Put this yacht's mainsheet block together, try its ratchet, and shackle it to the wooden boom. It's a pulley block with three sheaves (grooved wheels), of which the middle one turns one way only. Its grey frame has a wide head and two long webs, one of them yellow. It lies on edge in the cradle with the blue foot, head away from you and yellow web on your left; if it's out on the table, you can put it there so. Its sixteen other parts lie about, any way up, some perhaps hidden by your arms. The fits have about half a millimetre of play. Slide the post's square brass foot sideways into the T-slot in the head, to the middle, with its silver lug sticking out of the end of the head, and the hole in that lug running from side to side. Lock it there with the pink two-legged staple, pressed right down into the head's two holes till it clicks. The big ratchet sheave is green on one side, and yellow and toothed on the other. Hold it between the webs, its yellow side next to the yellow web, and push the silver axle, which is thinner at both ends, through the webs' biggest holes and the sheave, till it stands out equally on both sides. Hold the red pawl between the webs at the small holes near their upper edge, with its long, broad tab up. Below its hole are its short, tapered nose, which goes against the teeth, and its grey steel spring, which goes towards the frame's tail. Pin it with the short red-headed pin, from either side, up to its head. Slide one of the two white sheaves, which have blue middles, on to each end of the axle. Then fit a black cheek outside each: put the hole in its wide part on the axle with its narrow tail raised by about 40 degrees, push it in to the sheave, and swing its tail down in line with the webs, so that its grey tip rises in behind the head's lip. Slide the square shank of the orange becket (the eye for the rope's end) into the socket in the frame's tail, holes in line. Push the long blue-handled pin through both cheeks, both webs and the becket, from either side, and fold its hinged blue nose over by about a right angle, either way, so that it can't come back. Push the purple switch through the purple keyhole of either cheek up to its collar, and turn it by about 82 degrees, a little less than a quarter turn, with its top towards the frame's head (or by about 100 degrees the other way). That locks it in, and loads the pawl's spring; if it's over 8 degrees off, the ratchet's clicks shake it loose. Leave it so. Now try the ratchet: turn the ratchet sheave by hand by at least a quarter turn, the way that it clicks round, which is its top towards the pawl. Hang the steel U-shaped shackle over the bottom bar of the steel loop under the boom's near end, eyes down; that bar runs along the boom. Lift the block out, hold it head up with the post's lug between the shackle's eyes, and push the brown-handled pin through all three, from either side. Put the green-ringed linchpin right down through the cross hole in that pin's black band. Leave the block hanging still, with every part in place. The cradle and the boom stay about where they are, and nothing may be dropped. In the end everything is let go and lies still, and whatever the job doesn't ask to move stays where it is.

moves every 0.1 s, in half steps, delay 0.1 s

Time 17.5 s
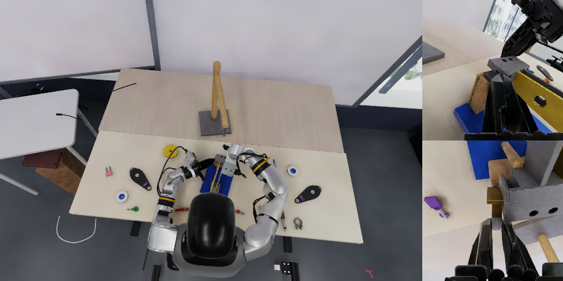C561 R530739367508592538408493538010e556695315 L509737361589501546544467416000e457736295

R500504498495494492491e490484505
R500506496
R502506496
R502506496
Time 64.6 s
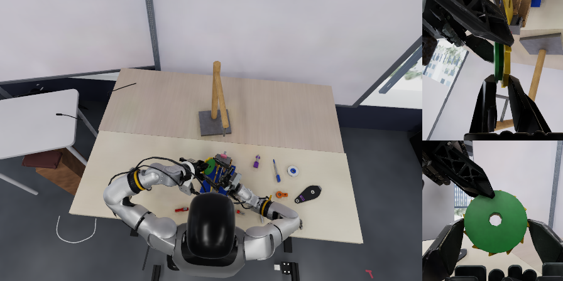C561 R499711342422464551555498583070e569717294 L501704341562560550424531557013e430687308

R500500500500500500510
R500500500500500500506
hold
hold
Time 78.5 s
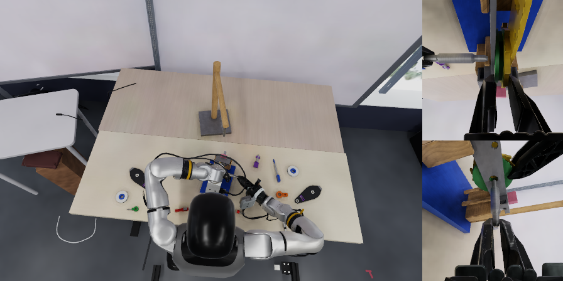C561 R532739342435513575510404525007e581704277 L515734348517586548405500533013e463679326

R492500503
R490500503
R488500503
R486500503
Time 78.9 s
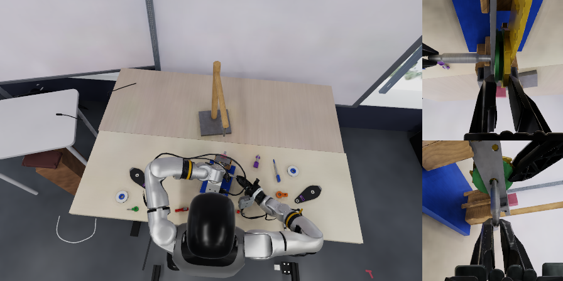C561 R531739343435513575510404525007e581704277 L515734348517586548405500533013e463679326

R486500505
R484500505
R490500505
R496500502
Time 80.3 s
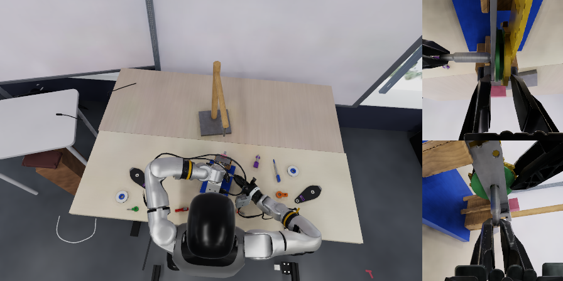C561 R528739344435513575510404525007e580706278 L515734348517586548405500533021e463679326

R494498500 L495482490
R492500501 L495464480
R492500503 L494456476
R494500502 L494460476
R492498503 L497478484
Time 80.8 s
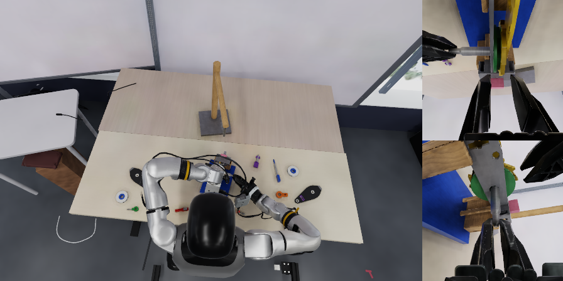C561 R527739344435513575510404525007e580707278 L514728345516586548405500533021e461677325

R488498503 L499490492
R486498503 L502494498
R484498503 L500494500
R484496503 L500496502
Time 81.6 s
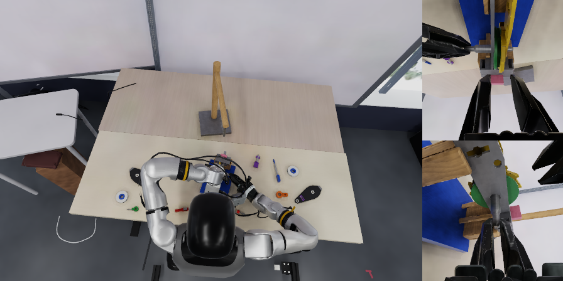C561 R523740345435513575510404525007e579709280 L513726344517586548405500533021e461675324

R484496503 Le504488496
R484496503 Le504488496
R486496503
R490496503 L498506498
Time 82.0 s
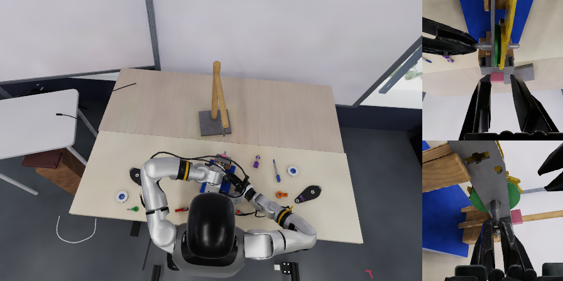C561 R521740346435513575510404526007e579710280 L513726344517586549406500533021e461674324

R494496500
R496496500
R496496500
R496496500
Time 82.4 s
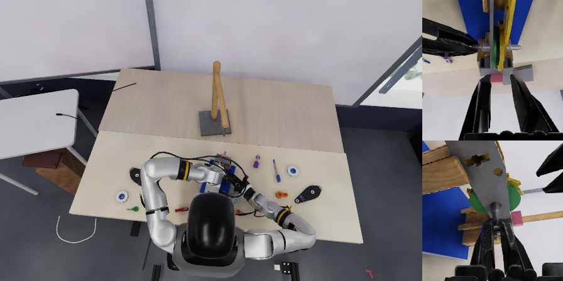C561 R521740346435513575510404526007e578710281 L513726344516586548405500532021e461674324

R498496500
hold
hold
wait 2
R500500500500500500514 L488496501494492494511
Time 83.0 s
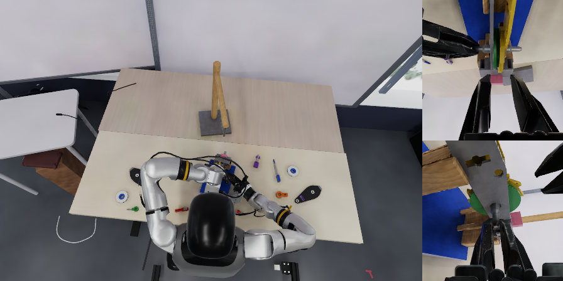C561 R520739346435513575510404525007e578710281 L513726344516586548405500532021e460674324

R500500500500500500507 L476492500487484487511
L454484497472470476507
L441482492464460469500
L431480489455454463500
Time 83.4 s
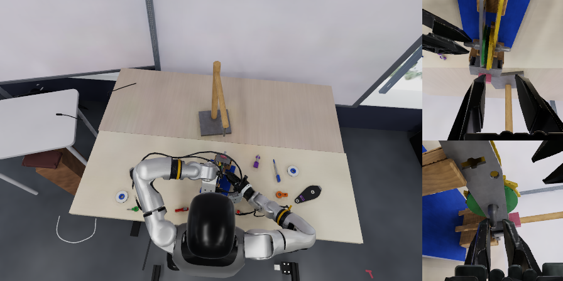C561 R520739347435512575510404525014e578710281 L507724345518589542402511518032e453674321

L433480487453454459500
R507502491 L435482485451452457500
R515500483 L437484485453452457500
R528496468 L440494476453452457500
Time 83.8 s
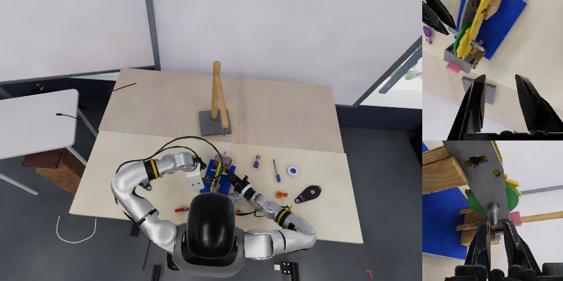C561 R521739346435513575509404525014e579709280 L493721344529593524408534481032e438675313

R535492457 L442502472453452457500
R524492468 L447516464453450457500
R505492486 L451526459453450457500
R498496496 L456542449451450457500
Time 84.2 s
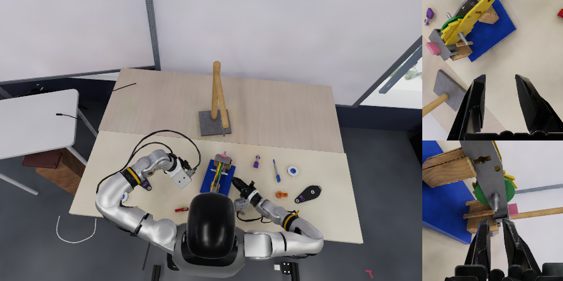C561 R526738340435513575509404525014e581704276 L481722340546588511431543443032e428678301

L462550441453452455500
L465562434453450455500
L469570428453450455500
L470578424453450457500
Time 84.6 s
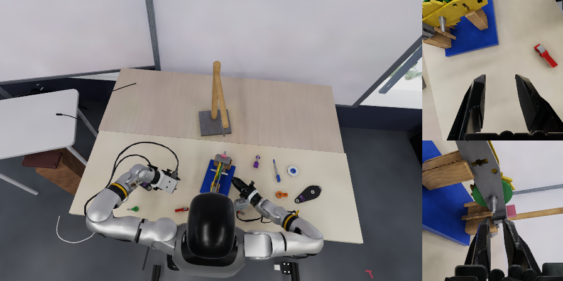C561 R526738340435513575510404525014e581704276 L472733330564576505465535413032e423680291

L466580424453448457500
L467574432459452461500
L470566440463456465500
L477546456472466474500
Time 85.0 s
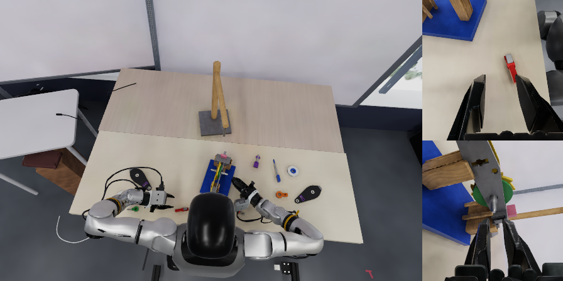C561 R526738340435513575510404525014e581704276 L467747317580560507498514401032e422684289

L478534468479474483500
L485516481489484493500
L489510487494492496500
L493504488496496498500
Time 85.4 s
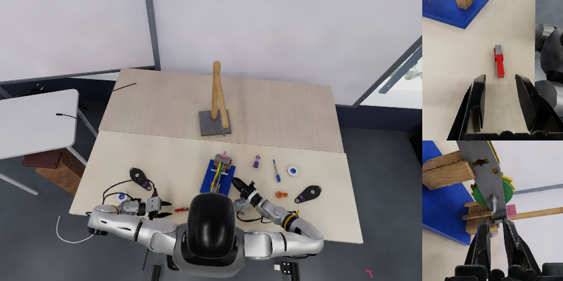C561 R526738340435513575510404525014e581704276 L465752313584553512511504401032e422689292

L493506486494496500500
L495504486494496500500
L495504486494498500500
L495504490
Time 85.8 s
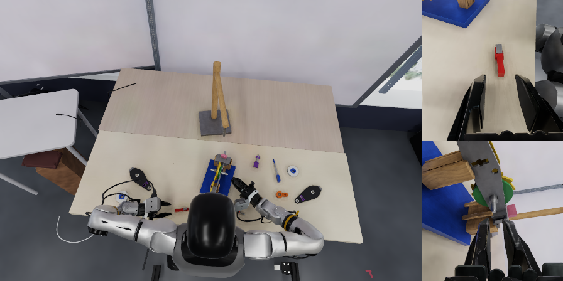C561 R526738340435513575510404525014e581704276 L464752313584553512513503401032e422690292

L498502494
hold
hold
hold
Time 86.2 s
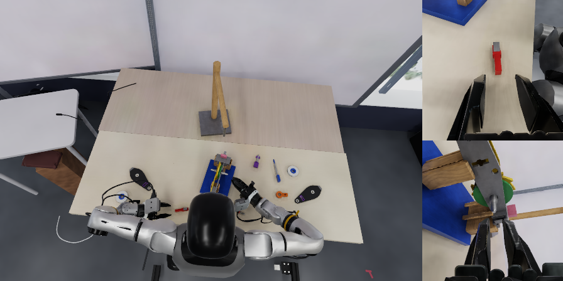C561 R526738340435513575510404525014e581704276 L464753312584553512513502401032e422690292

hold
L512516503500496498500
L527532506498494496500
L530536504498496496500
L524530502500498498500
L516520503
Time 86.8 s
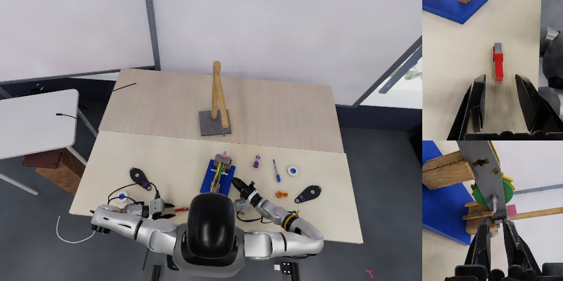C561 R526738340435513575510404525014e581704276 L468757312585550514517500401032e422694294

L514514503
L508508501
L506504500
L504502500500502500467
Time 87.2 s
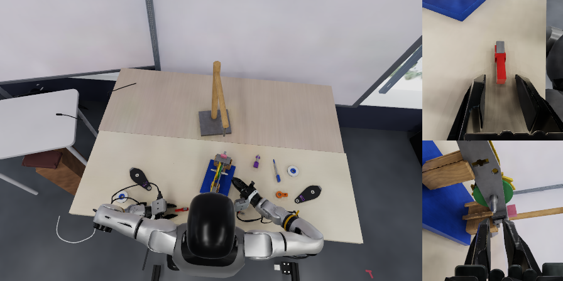C561 R526738340435513575510404525014e581704276 L470759313585550516518500402032e423696295

L504502500500502500467
L504502500500502500482
L504502498500502500492
L504502500500502500492
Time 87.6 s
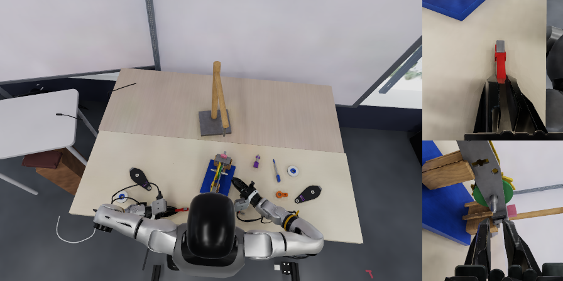C561 R526738340435513575510404525014e581704276 L470759313585550515518500402009e423696295

L502502500500502500492
L494490498
L488478497
L488454499
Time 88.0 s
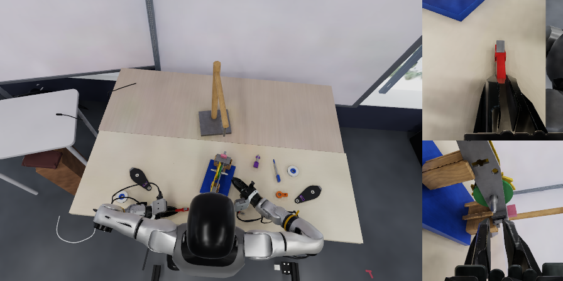C561 R526738340435513575510404525014e581704276 L469759313585551515517500401009e423695295

L496438498
L502454500
L506478496
L504492498
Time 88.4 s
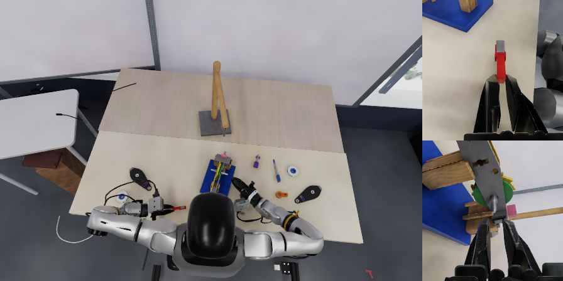C561 R526738340435513575510404525014e581704276 L467752312584551515516501401009e422689291

L502494502
L500494504
L500496504
L500496502
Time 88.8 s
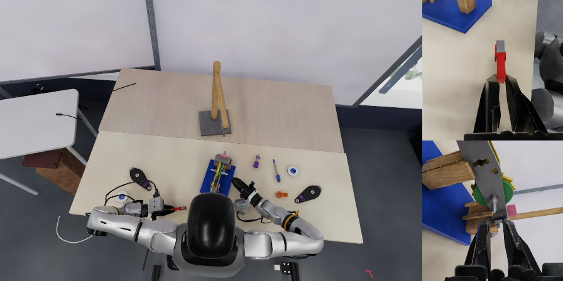C561 R526738340435513575510404525014e581704276 L468751312585551514516500401009e422689291

hold
hold
hold
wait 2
R492490499488498505521 L508490505513506507492
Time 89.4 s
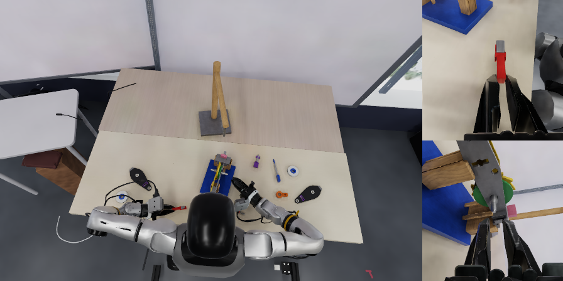C561 R526738340435513575510404525014e581704276 L468751312585551515517500401009e422688291

R484478497477496510521 L515482511523514512492
R471460494459494521512 L527472514540528521492
R463446491446494528500 L535464517548536525492
R457440489440492530500 L538458521554540530492
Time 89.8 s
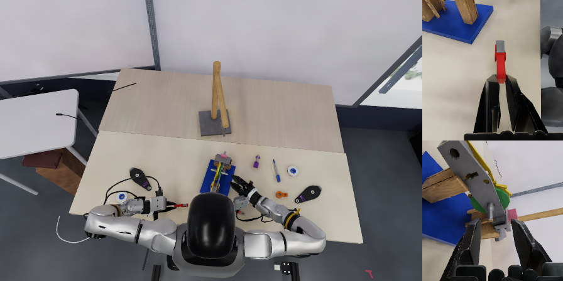C561 R523734339432521570514410541034e582700277 L470746315582555516508518402009e422684288

R455440487438492533500 L540458523554540530492
R455440487438492533500 L540460523556540530492
R459440487434492533500 L538458525556540530492
R461442487436492531500 L538456527558540532492
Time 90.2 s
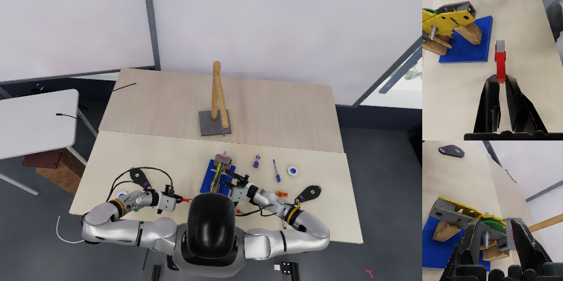C561 R516724336424531557525434571034e582694279 L477738320576562518480548414009e422679285

R461446487436494529500 L536456529558538532492
R465452489444494526500 L536456529560538532492
R469458488448494524500 L534454532560538530492
R479468491459496519500 L536454531560538530492
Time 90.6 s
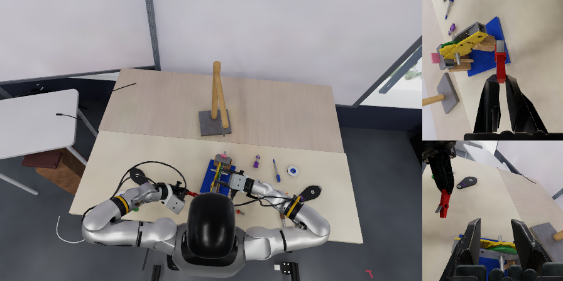C561 R509715334416535541530467589034e582691282 L484730324569568524453567443009e423678285

R484474495469498514500 L537452533558538530492
R494484500482500507500 L537452533558536530492
R498490502492500503500 L535450536558534528492
R502494506 L535450536560534528492
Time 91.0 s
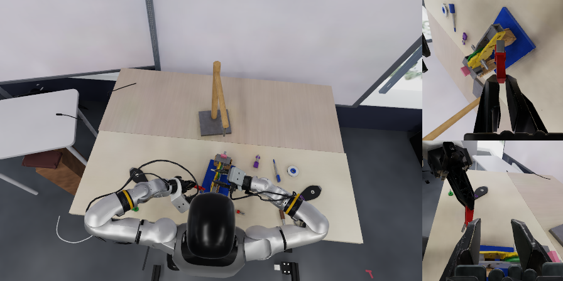C561 R506711332413536533530485594034e581691284 L491722328564570531432571480009e423678290

R503494508 L535448540562536528492
R503494508 L531452536556532524492
R503494508 L527454534552528522492
R500494504 L518462531539518515492e512506531
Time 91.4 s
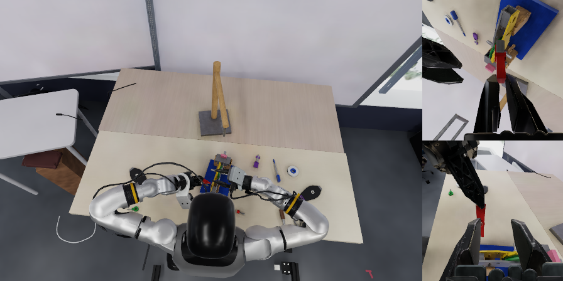C561 R506711332413536533530485594034e581691285 L497715332561569539421559518009e426677297

R500496502 L516470527531514510492e510508525
L510476521518506503492
L507476518514502501492
L505484514508500499492
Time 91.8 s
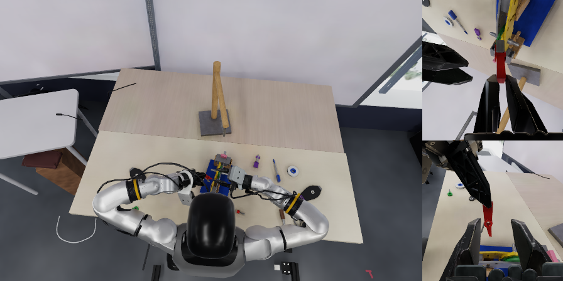C561 R506711332413536534530485594034e581691285 L499712334560568543420551531009e427678300

L505486512508500497492
L505486510508500497492
L505486510508500497492
L503490508
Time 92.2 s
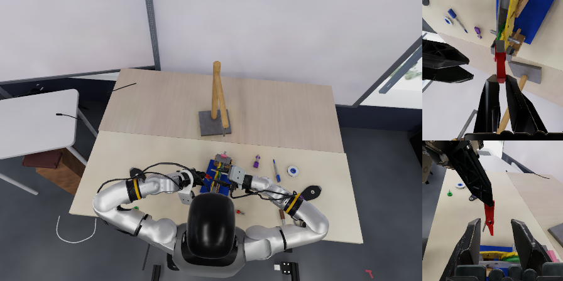C561 R506711333413536534530485594034e581691285 L499711334560567544420550533009e427678301

L502494506
L502496504
hold
hold
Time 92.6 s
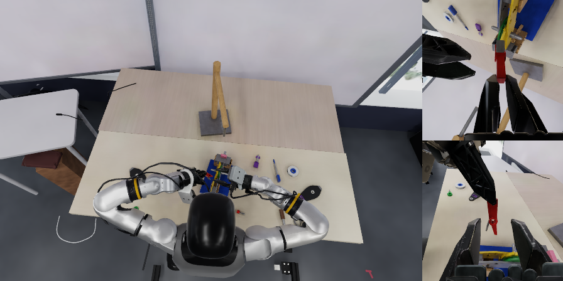C561 R506711333413536534530485594034e581691285 L499710335560566545420550533009e427678301

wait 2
R488504503502498500500
R478508506
R476512506504498500500
R482514507
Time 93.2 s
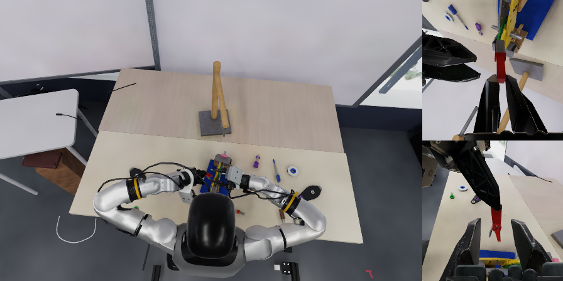C561 R503711332411534532528485595034e580693287 L499710335560566545420550533009e427678301

R490510507
R492508507
R490508507
R486508505
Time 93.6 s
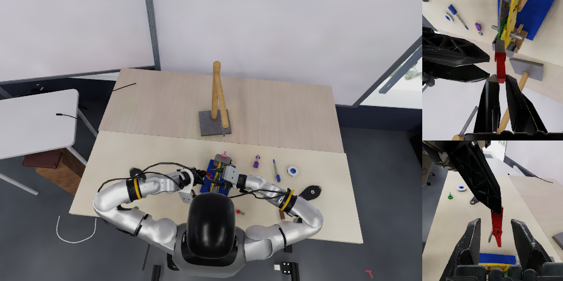C561 R501712333411534532528484595034e579695290 L499710335560566545420550533009e427678301

R488510505
R490510505
R496506504
R498504504
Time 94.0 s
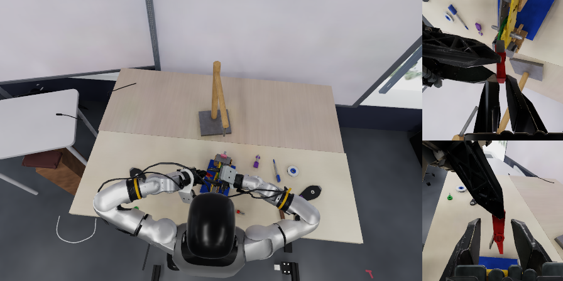C561 R498713334411534532528484595034e578697292 L499710335560566545420550533009e427678301

R500504502502500498471
R500502502502500498471
R500502500502500498484
R500502498502500498493
